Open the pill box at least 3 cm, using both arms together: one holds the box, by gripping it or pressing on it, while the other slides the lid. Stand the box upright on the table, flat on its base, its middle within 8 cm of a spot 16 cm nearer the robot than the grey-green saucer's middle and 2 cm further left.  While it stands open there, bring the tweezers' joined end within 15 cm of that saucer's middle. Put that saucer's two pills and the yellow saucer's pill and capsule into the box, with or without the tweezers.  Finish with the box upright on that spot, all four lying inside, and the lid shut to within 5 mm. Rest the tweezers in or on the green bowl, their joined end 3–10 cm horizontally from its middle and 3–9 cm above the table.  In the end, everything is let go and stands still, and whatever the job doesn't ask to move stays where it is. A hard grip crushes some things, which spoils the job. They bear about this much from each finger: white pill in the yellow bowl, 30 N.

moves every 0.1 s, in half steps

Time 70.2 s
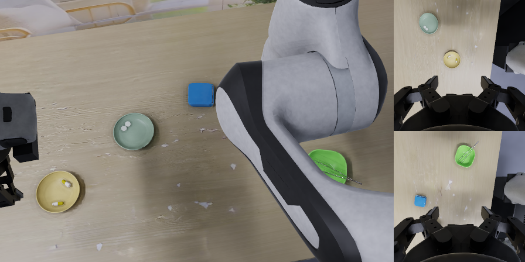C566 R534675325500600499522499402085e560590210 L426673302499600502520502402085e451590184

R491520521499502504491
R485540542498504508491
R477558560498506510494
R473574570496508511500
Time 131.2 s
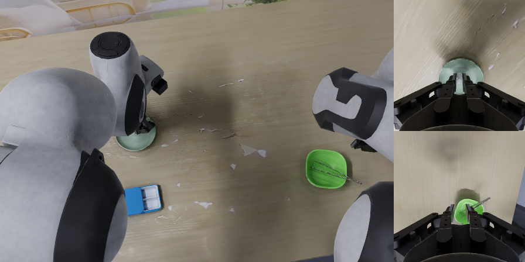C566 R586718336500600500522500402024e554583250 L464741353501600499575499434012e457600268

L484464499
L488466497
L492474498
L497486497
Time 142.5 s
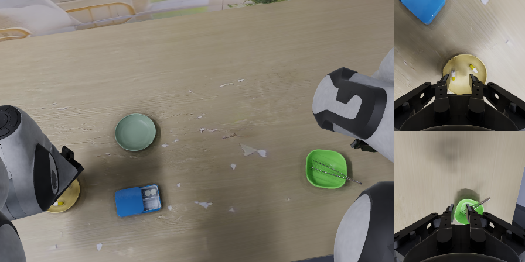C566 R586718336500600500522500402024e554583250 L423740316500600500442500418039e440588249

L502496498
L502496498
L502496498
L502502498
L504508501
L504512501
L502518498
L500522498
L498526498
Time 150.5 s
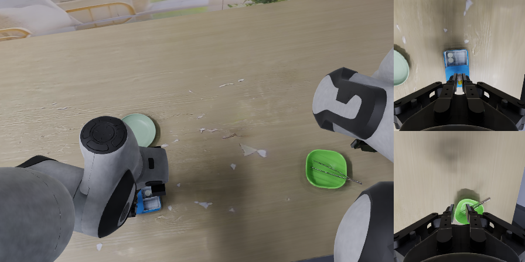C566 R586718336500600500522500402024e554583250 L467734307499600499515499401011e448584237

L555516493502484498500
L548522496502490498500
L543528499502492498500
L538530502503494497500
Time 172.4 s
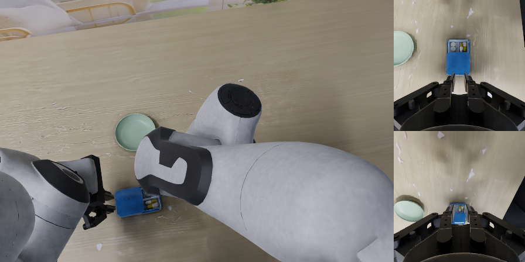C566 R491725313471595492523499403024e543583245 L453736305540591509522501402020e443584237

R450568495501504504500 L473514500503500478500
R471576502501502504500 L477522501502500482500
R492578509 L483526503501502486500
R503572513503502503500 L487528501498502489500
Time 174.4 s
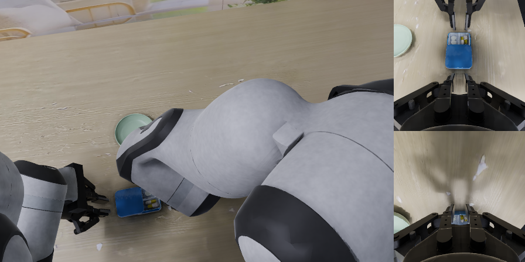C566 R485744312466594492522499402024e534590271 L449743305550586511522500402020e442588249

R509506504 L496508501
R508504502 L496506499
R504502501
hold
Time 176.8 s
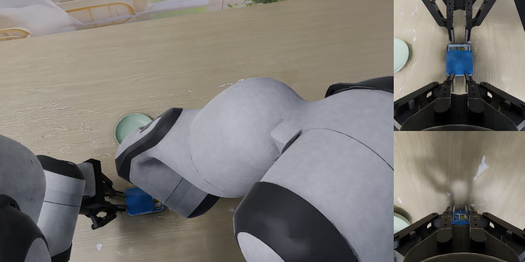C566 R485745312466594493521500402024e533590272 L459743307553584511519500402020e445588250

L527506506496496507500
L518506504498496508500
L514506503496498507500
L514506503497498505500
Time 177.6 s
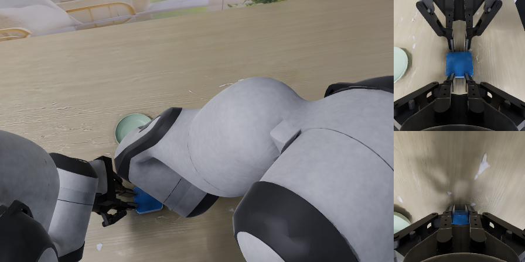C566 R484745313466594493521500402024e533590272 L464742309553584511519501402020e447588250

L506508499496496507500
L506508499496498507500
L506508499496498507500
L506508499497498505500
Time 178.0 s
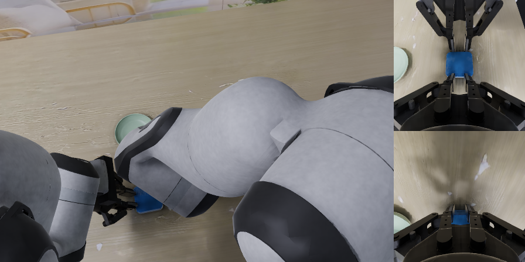C566 R484745313466594493521500402024e533590272 L464742309552584511520501402020e447588250

L505508497497498505500
L505510497
L505510497
L505508497
L505508497
L505508497
L505508497
R518478504498500498500 L489500496
R534454511499500496500 L473490494
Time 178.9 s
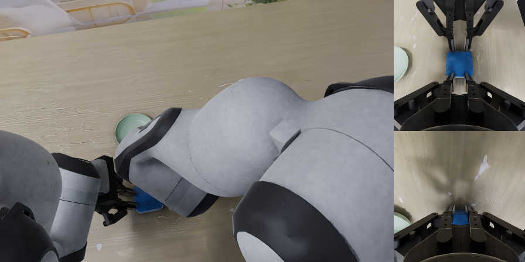C566 R484745313466594493521500402024e534590271 L464742309552585511520501402020e447588250

R550436517 L459484491
R557410522503502488500 L448472493496500507500
R557392522506504483500 L444460494496498509500
R555382520509504479500 L446452495496498511500
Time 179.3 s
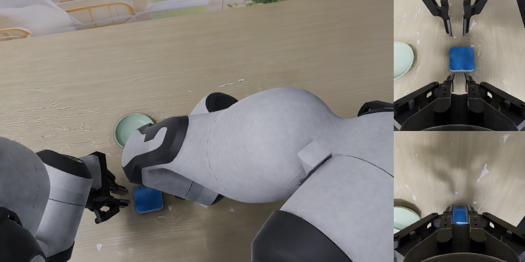C566 R487736317471595491524499403024e538586262 L459740310550586510520500402020e445587247

R564382518509506477500 L450448495497498516500
R576388518509506475500 L454446496496498520500
R586396520507506475500 L456446495495498522500
R602414522508508473500 L456446495495498522500
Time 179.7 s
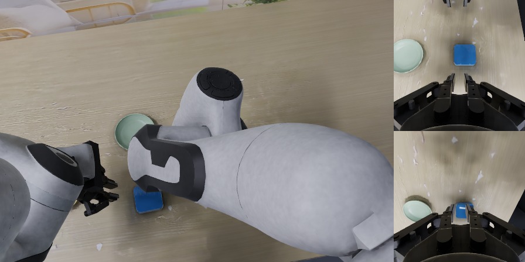C566 R491723320478597494525499403024e543583248 L455734311544589508520499402020e443585240

R611428524508508473500 L456448497497498522500
R614442522508508473500 L456452495497498522500
R597458515507508479500 L462464494498498518500
R590466511506508481500 L469470493499498516500
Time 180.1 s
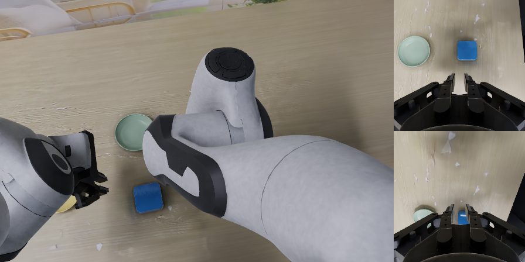C566 R502714324487599496525499403024e545583237 L450726313536593507521499402020e441583231

R582472509506506481500 L473476490499498516500
R580476507506506481500 L475478491497498516500
R574478506506506483500 L477480491497498514500
R569480504503508484500 L477482491497498512500
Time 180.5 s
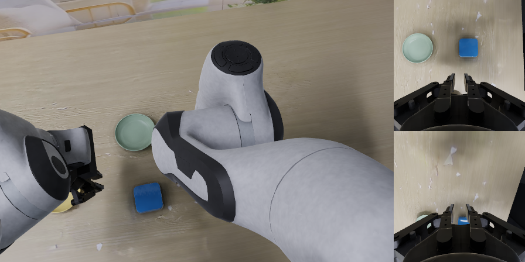C566 R508711326492600498525500403024e545583234 L448723313531595507521500402020e441583227

R563480503503508486500 L480486490498500510500
R561482503503508486500 L482488488498500508500
R556482504505508487500 L483490486498500508500
R556482504505508487500 L484490486496500507500
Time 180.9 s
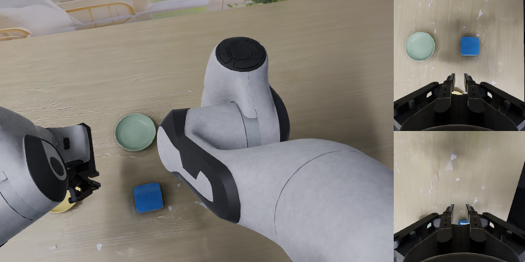C566 R512710327495600498525499403024e545583233 L447722314528596507522501402020e440583225

R554482504505508487500 L484490486496500507500
R551484501504508489500 L486492487496500507500
R545486499502508490500 L487494485497500505500
R541488499502508490500 L489496485
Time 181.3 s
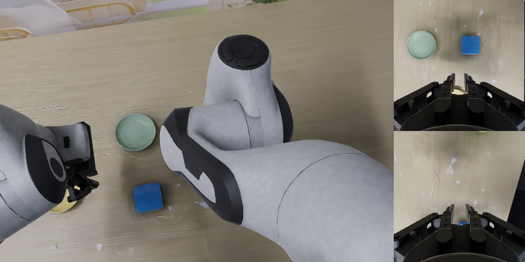C566 R513709327496600499525500403024e545583232 L446721314527596507522501402020e441582224

R539490498502506490500 L489496485
R539490498504506491500 L489496485
R537490498504508491500 L489496485
R533490497504506493500 L493496486
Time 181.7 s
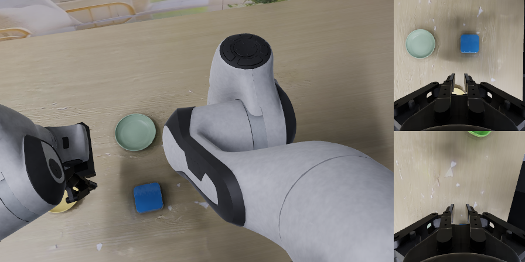C566 R516708327498600499523500403024e545583231 L445721313526596506522500402020e441582223

R523494497501504494500 L496498491
R511498496 L499498494
hold
R497502497
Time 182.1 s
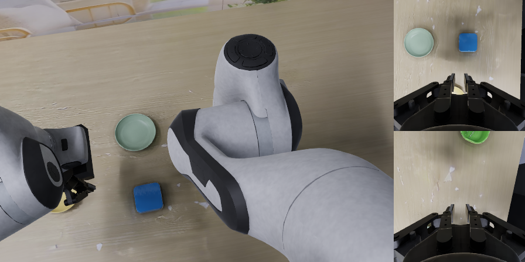C566 R519708327500600500522500402024e545584229 L445720312525597506522500402020e441582222

R496502499
R496502501
R498502502
hold
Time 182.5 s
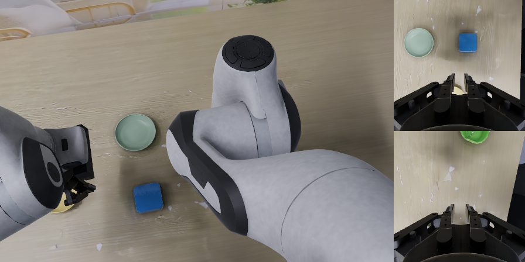C566 R519708327500600500522500402024e545584228 L445720312525597506522500402020e441582222

hold
hold
hold
hold
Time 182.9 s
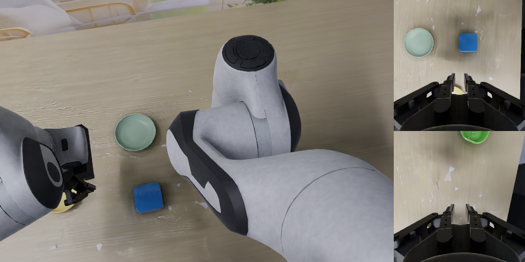C566 R519708327500600500522500402024e544584228 L445720312525597506522500402020e441582222

hold
hold
hold
hold
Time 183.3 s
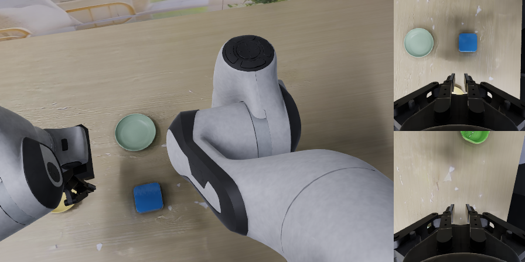C566 R519708327500600500522500402024e544584228 L445720312525597506522500402020e441582222

hold
hold
hold
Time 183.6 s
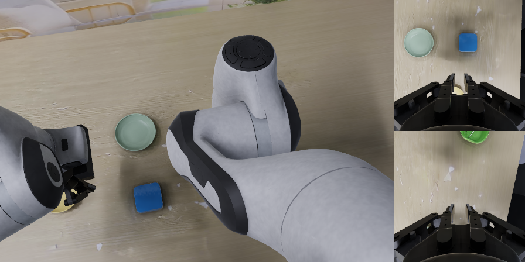C566 R519708327500600499522499402024e544584229 L445720312525597506522500402020e441582222

R497500503
R497500503
R497498503
done
